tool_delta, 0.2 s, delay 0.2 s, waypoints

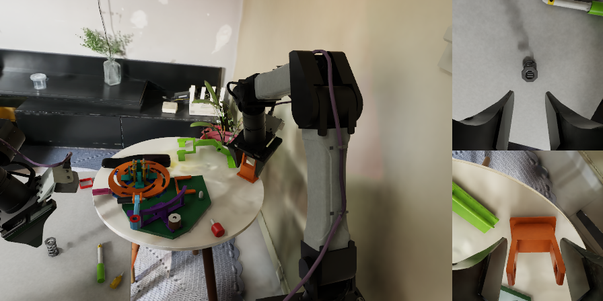R 122 523 724, 21 94 25, 80 -1 -60, 63. L -329 535 448, 43 87 24, 47 1 -88, 38. Camera 560, 6 55 83, 99 -11 0

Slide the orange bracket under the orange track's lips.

R500500510501500501501 L500499499500500500501
